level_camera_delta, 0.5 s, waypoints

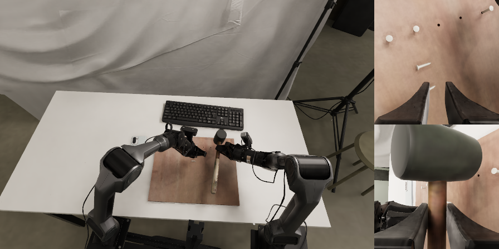R 157 844 438, -76 45 47, 49 87 -4, 19. L 40 880 429, 37 92 14, 87 -29 -41, 16. Camera 946, 1 83 56, 100 -1 0

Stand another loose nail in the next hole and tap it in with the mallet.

R499504501500499498481 L481517494468490489501
